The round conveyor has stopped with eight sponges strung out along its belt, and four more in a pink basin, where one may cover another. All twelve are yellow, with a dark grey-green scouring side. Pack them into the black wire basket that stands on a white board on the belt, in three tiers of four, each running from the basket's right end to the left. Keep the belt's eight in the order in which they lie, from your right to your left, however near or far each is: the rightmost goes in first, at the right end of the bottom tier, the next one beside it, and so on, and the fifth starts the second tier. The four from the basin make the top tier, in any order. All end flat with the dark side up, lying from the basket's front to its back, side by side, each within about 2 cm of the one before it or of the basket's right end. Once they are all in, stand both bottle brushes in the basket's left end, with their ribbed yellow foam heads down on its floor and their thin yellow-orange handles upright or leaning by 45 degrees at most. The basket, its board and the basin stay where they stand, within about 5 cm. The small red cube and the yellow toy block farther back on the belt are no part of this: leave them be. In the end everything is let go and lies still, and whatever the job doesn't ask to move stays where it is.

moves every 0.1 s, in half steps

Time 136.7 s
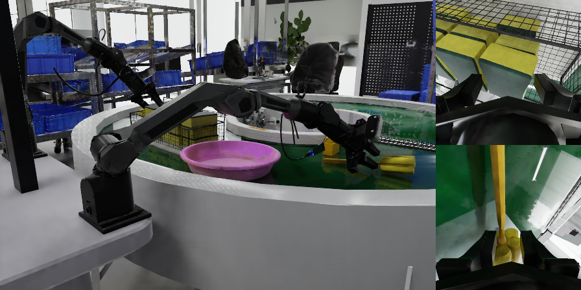C514 R609572498578559520533434567029 L443553591559580511439535571071

R504490504 L502506496
R504490504 L502504498
R504492504
R504492504
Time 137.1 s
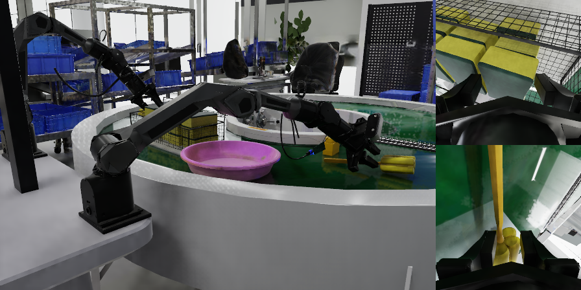C514 R609572498578559520533434567029 L443554591559580510439536571072

R502494502 L500488498
R502496500 L500478498
L500442500504500500500
R502496502 L502408500506502498500
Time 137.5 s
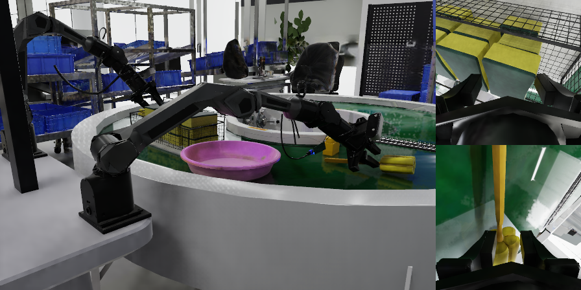C514 R610572498579559520532433567029 L444550591558581510438536570072

L509420489533520505500
L514450479555538513500
L521478466574554520500
L527484464582562519500
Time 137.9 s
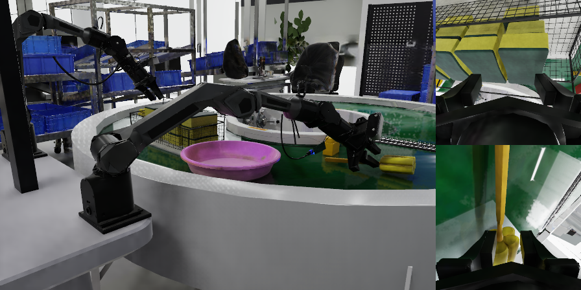C514 R610571498579558520532433567029 L446544586555582516450516585072

L533478461586566515500
L534476457588570515500
L536472451587570513467
L535468445587572513467
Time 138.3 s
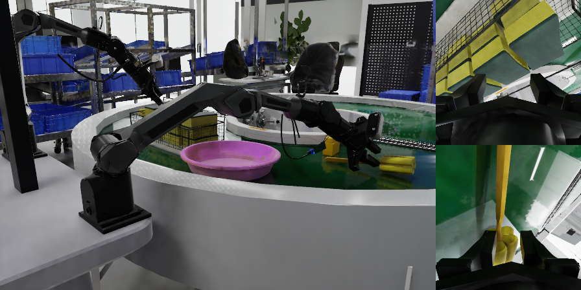C514 R610571498579558521532433567028 L450543578554579529487473596060

L537466439585574511480
L537466435583574511500
L536464433585574509500
L534464431585574509500
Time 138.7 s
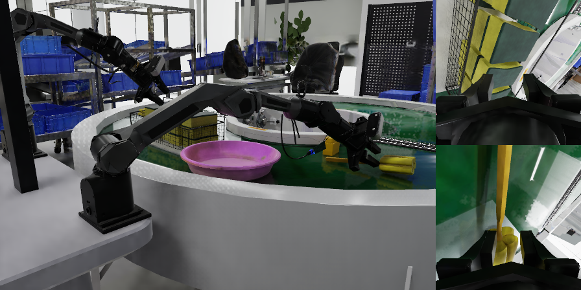C514 R610571498579558521532433567028 L456540566563568538531434569040

L536464431585574507500
L536464431585574507500
L540470430581576505500
L544478430579578505500
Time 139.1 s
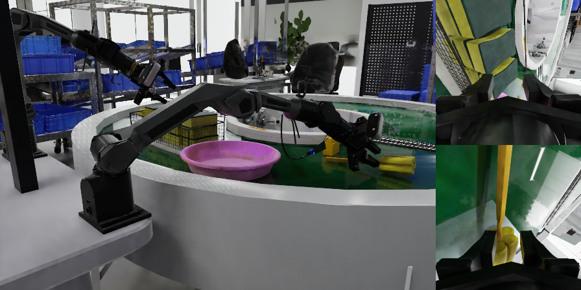C514 R610571498579558521532433567028 L463535554576555534552417519040

L548492428571582506500
L552506427567586506500
L550512424558590503500
L550506422550592496500
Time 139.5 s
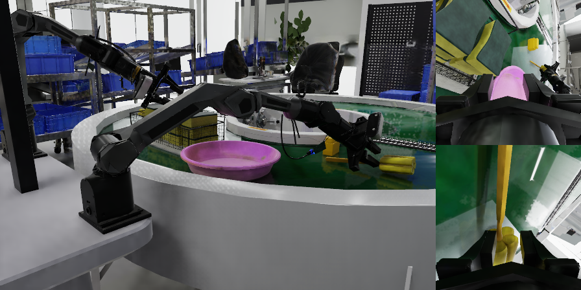C514 R610571498579558521532433567028 L471537539586551510551420467040

L544490428541588486500
L536480431535584481500
L522476448527564482500
L513474467519544482500
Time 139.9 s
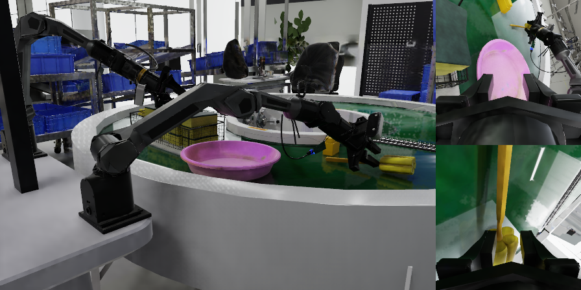C514 R610571498579558521532433567028 L476537528587545478523425438040

L507478487509522487500
L504482500505508492500
L502484506
L503484508
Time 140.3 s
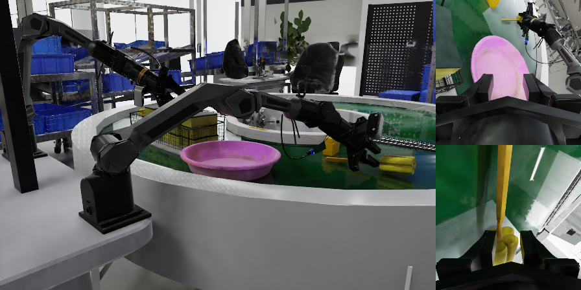C514 R610571498579558521532433567028 L477537526586543473515428433040

L503484508
L503484508
L502486506
L502488506
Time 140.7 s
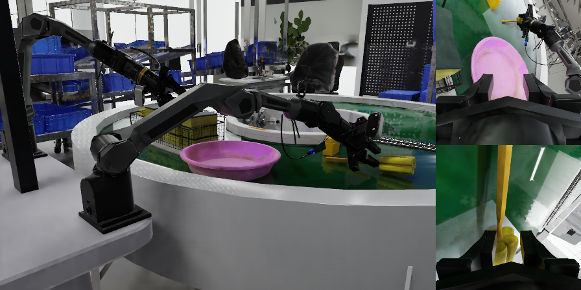C514 R610571498579558521532433567028 L477536526587543474516427434040

L502490504
L500492502
L500494500
L500496500
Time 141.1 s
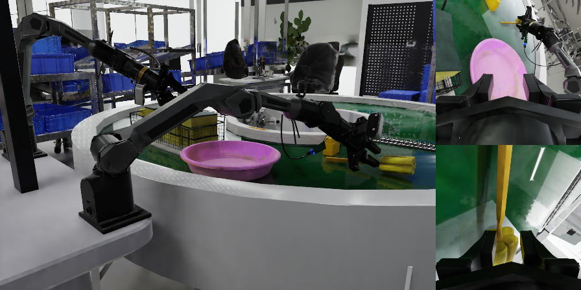C514 R610571498579558521532433567028 L477535527587542474516427434040

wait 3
R498506500
R498512498498500500500
R496516496498500502500
R496522494
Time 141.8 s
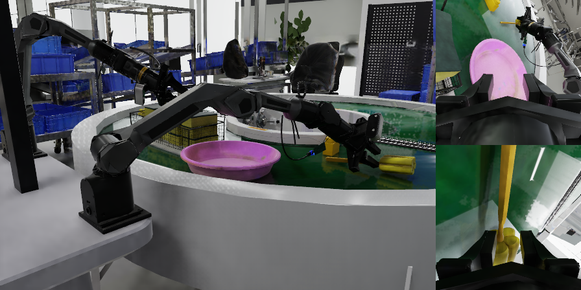C514 R610572498579558521532433567028 L477535527587542474515427434040

R496518496
R498512496
R500508496
R500506496
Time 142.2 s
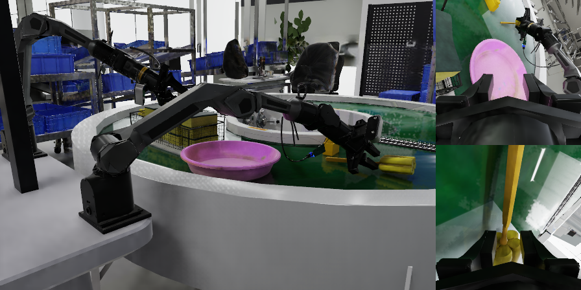C514 R609573498578559521532433567028 L477535527587542474515427434040

R498506496
R500506496
R500506496
hold
R500500498498500502472
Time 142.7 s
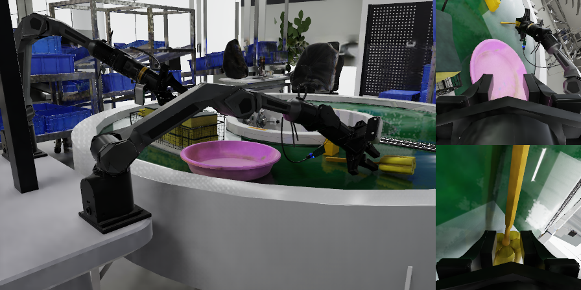C514 R609574498578559520532434568021 L477535527587542474516427434040

R500500500498500502472
R500500500498500500487
R498504498498500502494
R498506498498500502494
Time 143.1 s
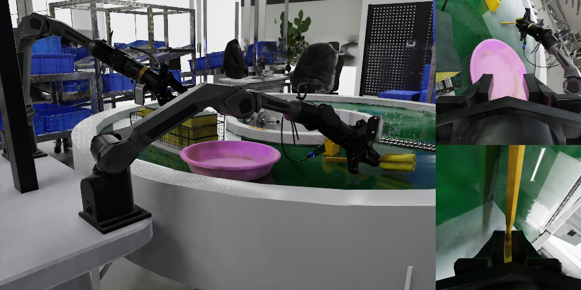C514 R609573498578558521532433567007 L477535527587542474516427434040

R498506498498500502494
R498506498
R498504498
R498504498
hold
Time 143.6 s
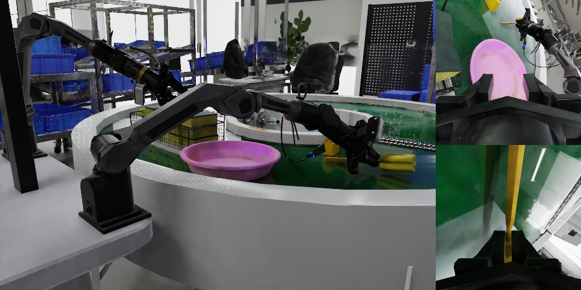C514 R609573498578559521533433567007 L477535527587542474516427434040

hold
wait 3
R496494498 L500498500
R494488499 L500496500498502500500
R476472506492498503494
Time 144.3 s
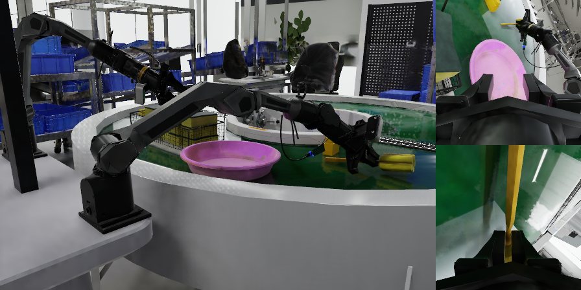C514 R609573497578560520533434568007 L477535527587542474516426434040

R459456516486496505494
R421444543473488508494 L498500496
R391434567463480509494 L498500494
R371428583458474508494 L498500494
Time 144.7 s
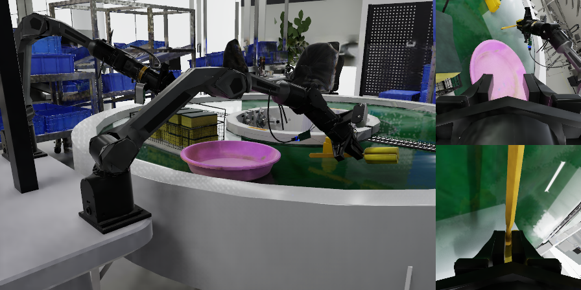C514 R596568501571569513532452582007 L477535527587542474516426434040

R363428584458472508494 L498500496
R362434572460472505494
R363438562464472505494
R366440556468470503494
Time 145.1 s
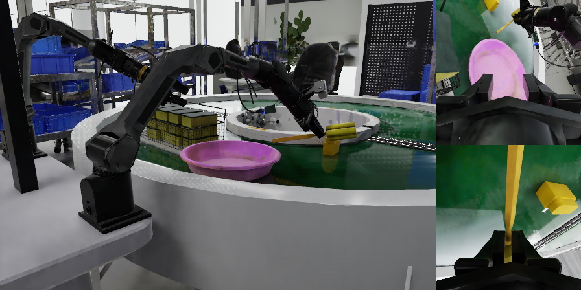C514 R572556515566574511515472595007 L477534527587542473515426434040

R366442556470468503494
R364446558474464502494
R362450558476464502494
R361454560482462502494
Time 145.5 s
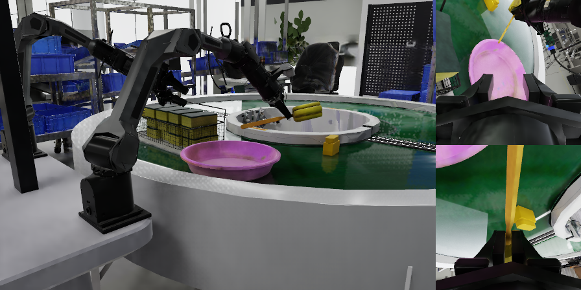C514 R549545525563576515492487599007 L477534527587542473515426434040

R359458560486460501494
R359460560488458501494
R359460560490458501494
R366466556492460501494
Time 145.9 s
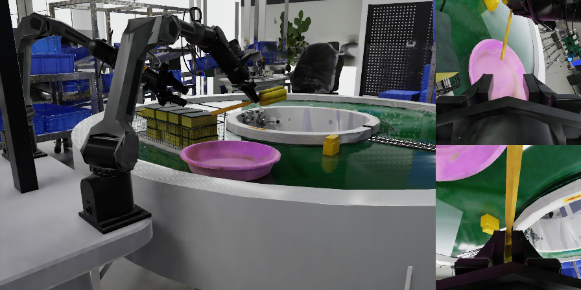C514 R526536535558577527466493594007 L477534527587542473515426434040

R372470549494462501494
R405484536496472502494
R432494524498482502494
R467508513498494502494
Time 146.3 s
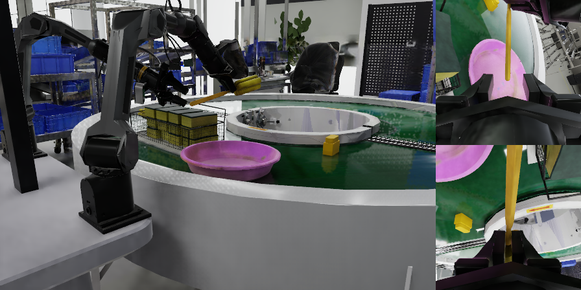C514 R510530541552577536450494586007 L477534527587542473515426434040

R486516505
R496520504
R500520504
R500518504
R500518504
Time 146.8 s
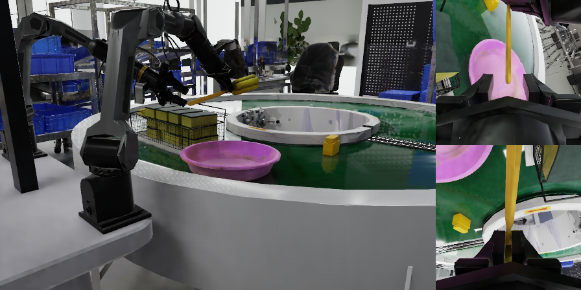C514 R509530541552577537448494585007 L477534527587542473515426434040

R500516504
R500516502
R502512502
R502506500
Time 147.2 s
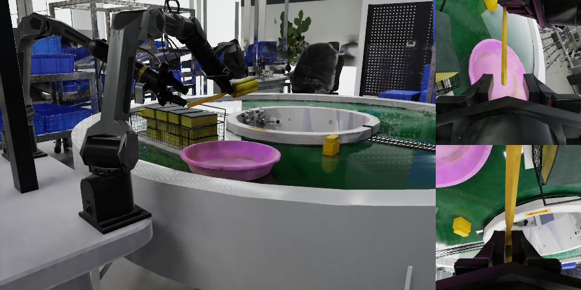C514 R508532541551578535450494586007 L477534527587542473515426434040

hold
hold
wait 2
L502506502506498501500
L502512504510498505500
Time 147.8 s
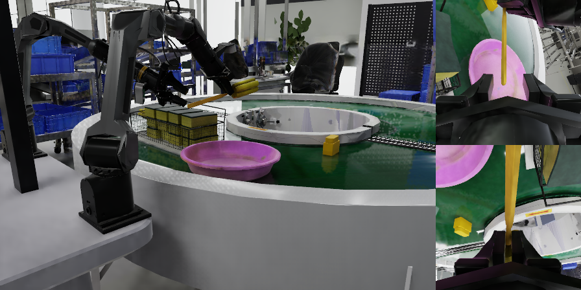C514 R509532541552578535450494586007 L477535527587542473515427434040

L518520504513498507500
L534526501515498507500
L542524496512498503500
L540524495508496501500
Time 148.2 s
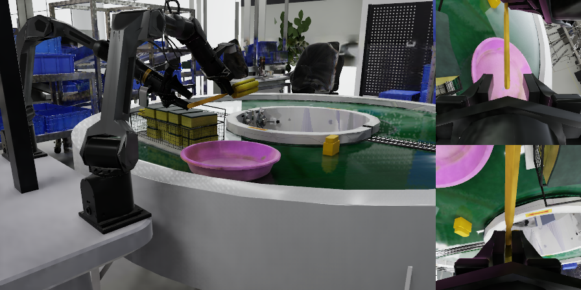C514 R509532541552578535450494586007 L480538526585546474516430430040

L528514500506496499500
L518506504504496500500
L513500507504496500500
L511500507504496500500
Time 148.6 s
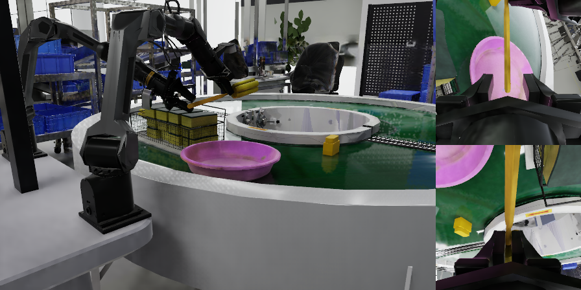C514 R509532541552578535450494586007 L482539525585547474517431430040

L509500509504496500500
L509500507504496498500
L507500507504496498500
L504500506
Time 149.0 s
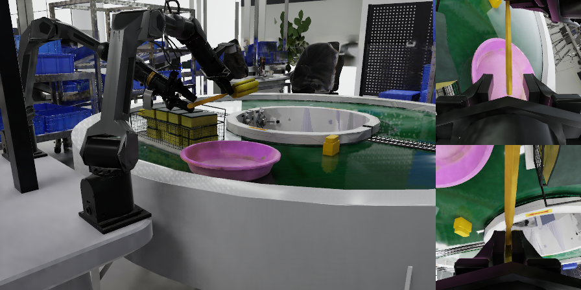C514 R509532541552578535450494586007 L483540526585547475517432429040

L502498502502498500460
L502498500500498500460
L502498500500500500475
L500502500500500500491
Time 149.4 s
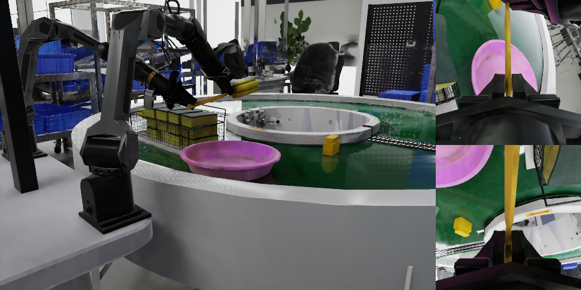C514 R509532541552578535450494586007 L484539526585546476517432429009

L498500500500500500492
L498502502500500500492
L500502500
L498502500
L498500502
L498502500
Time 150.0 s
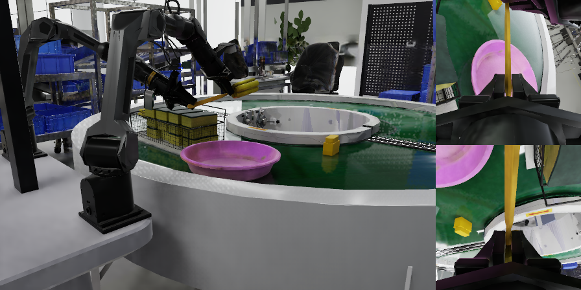C514 R509532541552578535450494587007 L484539526585546476517432429009

R500500502500500502521 L498502500
R500498502500500502521
R500498500500500500515 L498500500500500500495
L500500500500500500495
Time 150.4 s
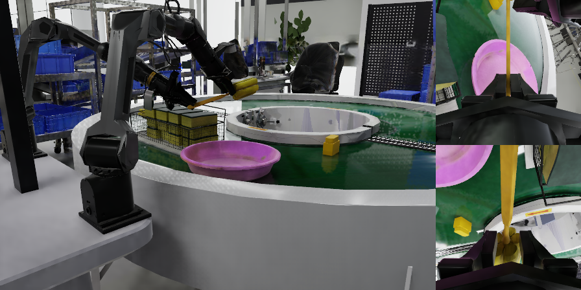C514 R509532541552578535450494586027 L483540526585546476517432429005

L500500500500500500495
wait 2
R496494496
R491488493
R480474476498500502500
R469460461
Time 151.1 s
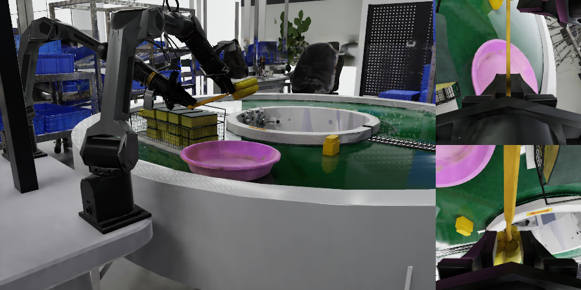C514 R508531540552578535451494587027 L483540526585546476517432429005

R463472417492504505500 L497496514500486502496
R464492381487506507500 L496492528500474502496
R465510352485508509500 L485470561496444498496
R467516342487510509500 L473448587493422493496
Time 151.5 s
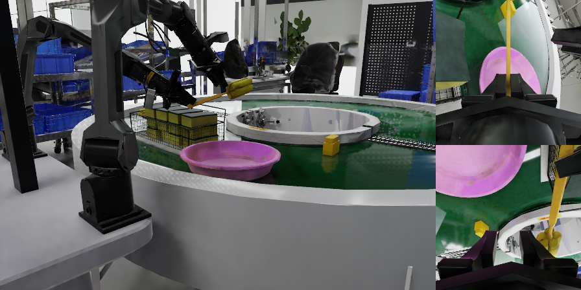C514 R502525520551581530453497588027 L482538531588547492531431434005

R470516340491512507500 L459418608483412485496
R472518340492512505500 L448402617474410482496
R477522349494512502500 L438396620460418481496
R482528359496512500500 L434398618452424480496
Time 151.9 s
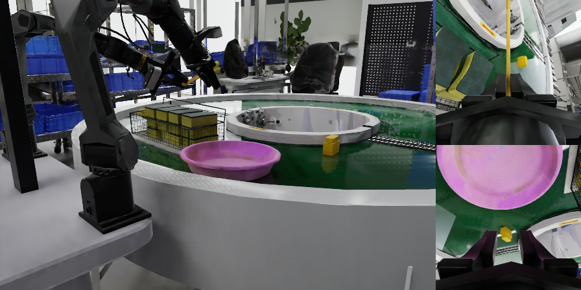C514 R497523494552581528458496591027 L474523550586542529550419469005

R487532397494510501500 L435404614442434477495
R494534430492506501500 L440406616438438477496
R501532468492504501500 L447416609434448476496
R505532488490502501500 L454422602432454474496
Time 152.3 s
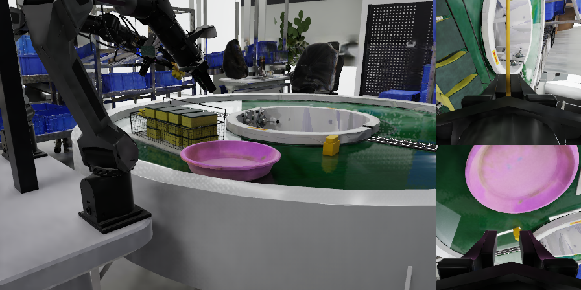C514 R495523482554580527461494592027 L464512568576547544544412517005

R506530499490500503500 L462428598429460468496
R508528503490500503500 L470428595429462464496
R508528503490500503500 L476428594426466460496
R506528505490500503500 L480426596424466456496
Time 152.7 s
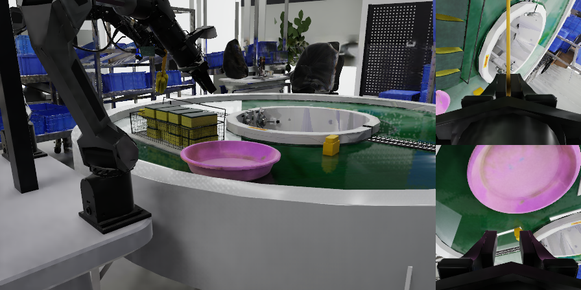C514 R495524481554580527462495592027 L454502586572557540517430570005

R506526505490500503500 L483428602420470453496
R504520506494500502500 L483434608418470451496
R502510504 L479446610420474455496
L475456608422478456496
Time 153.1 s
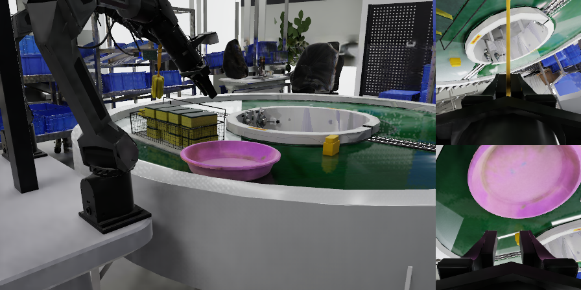C514 R495526482553581524462498592027 L448493602578557525490472595005

L481472586441484465496
L489486565458488473496
L501492540478492482496
L510490525491494487496
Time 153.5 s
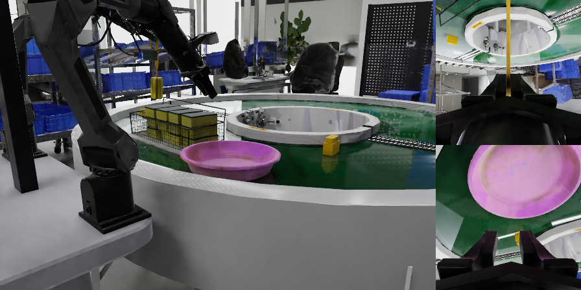C514 R496527482553581524462498592027 L444492610582554517482496598005

L512488519499494490496
L513488517501494492496
L511490517501494492496
L511490517501496492496
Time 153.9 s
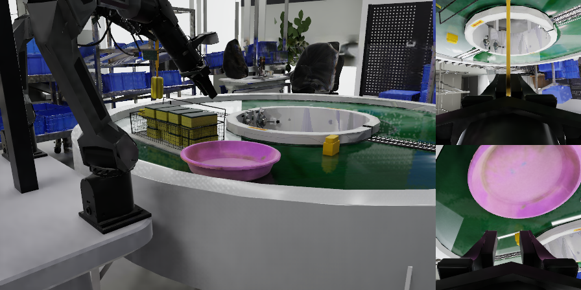C514 R496527482553581524462498592027 L444492611583554517482497598005

L511490515501496492496
L509492511501496494496
L505492508
L502494504
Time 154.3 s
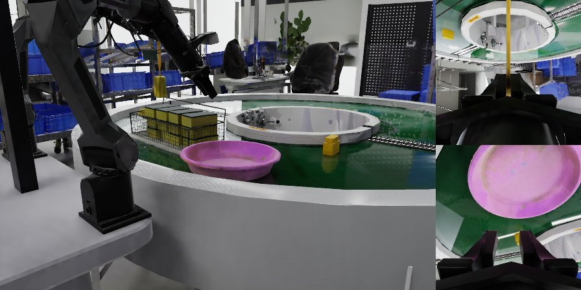C514 R496527482553581524462498592027 L445491612584552518480498598005

hold
hold
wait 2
L498512498498506500496
L498524496498510500496
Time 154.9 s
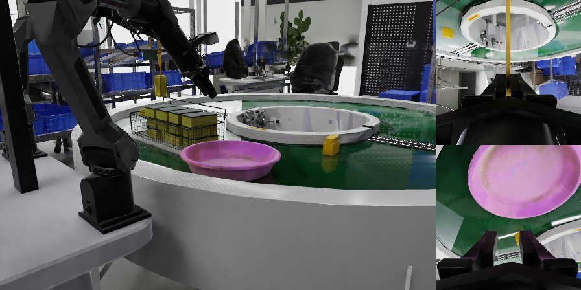C514 R496527482553581524462498592027 L445491612584551518481498598005

L494544495496520498496
L491562493494526501496
L491558493494526501496
L493546491494522502496
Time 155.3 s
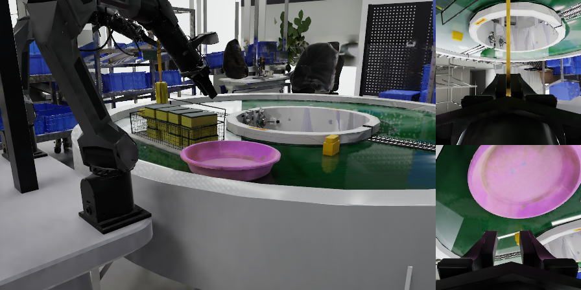C514 R496527482553581524462498592027 L445498613587549509490499599005

L495528486496516502496
L494516482496512502496
L494512482494508502496
L494512482494508502496
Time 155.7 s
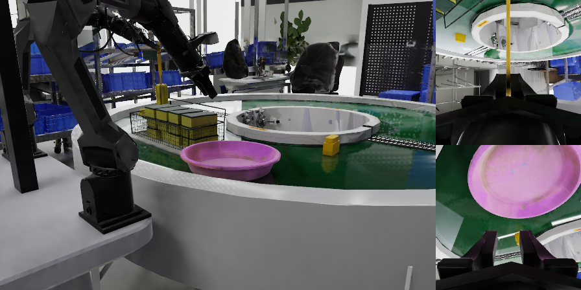C514 R496527482553581524462498592027 L445499614587549507493499600005

L494512482494508502495
L494512482494508502495
L497508486496506502495
L497502490
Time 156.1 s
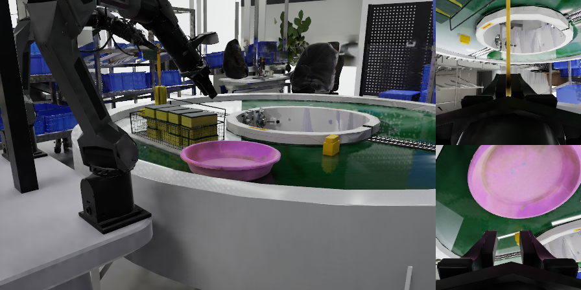C514 R496527482553581524462498592027 L444501612586550504495501600005

L498500494
hold
hold
L500496498
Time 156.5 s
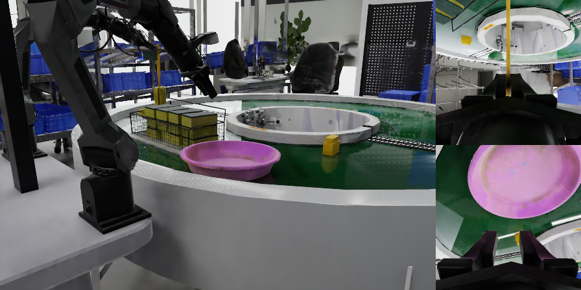C514 R496527482553581524462498592027 L444501612586550503496501600005

L500496498
hold
hold
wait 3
L502526500
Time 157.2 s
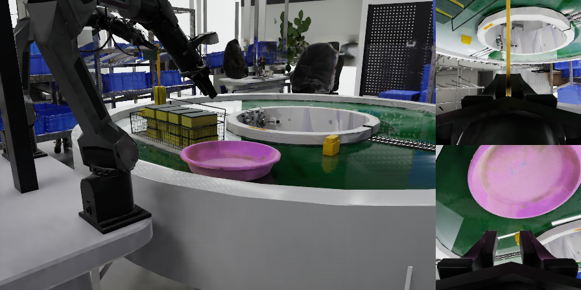C514 R496527482553581524462498592027 L444501611586550503496501600005

L502552500
L502592504500502500495
L505618508
L505600508
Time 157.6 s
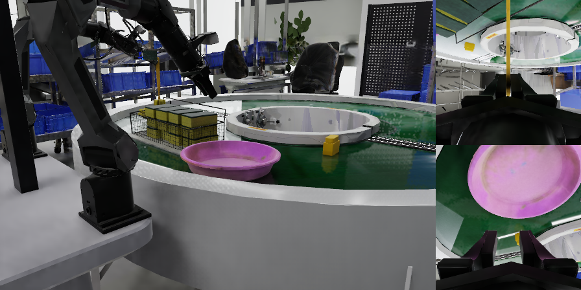C514 R496527482553581524462498592027 L444515610586551501498502600005

L503574508
L502540506
L502520502
L502512502
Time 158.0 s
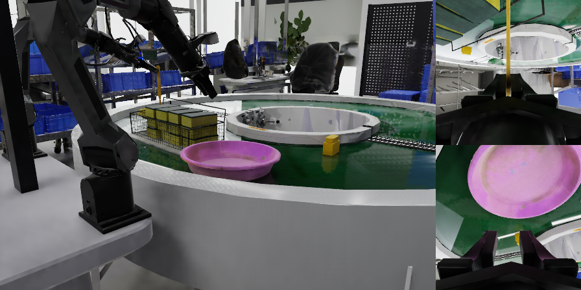C514 R496527482553581524462498592027 L444521611587549503496500600005

L502512500
L502512498
L502512498
L502510498496504502531
L500508498498504500531
